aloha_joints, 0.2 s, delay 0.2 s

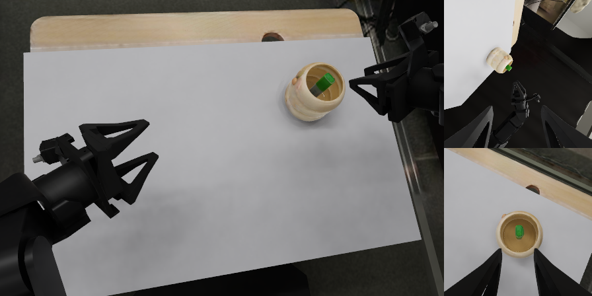R joints -31 26 21 -71 -35 20 56, 681 -236 183, 55 32 -77, 49 -87 0, 36. L joints 19 -4 8 87 91 56 -60, 605 131 205, 50 -80 -32, 63 9 77, 55. Torso joints 60. Base. Camera 504 96 609, 20 -17 -97, -15 -98 14
[0.330, -0.070, 0.137, 1.520, 1.587, 0.978, -1.055, 0.55, -0.550, 0.454, 0.362, -1.240, -0.604, 0.353, 0.982, 0.36, 0.060, 0.000, 0.000, 0.000]

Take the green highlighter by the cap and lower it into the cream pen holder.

[0.330, -0.070, 0.137, 1.520, 1.587, 0.978, -1.055, 0.56, -0.550, 0.454, 0.360, -1.246, -0.612, 0.353, 0.983, 0.38, 0.060, 0.000, 0.000, 0.000]
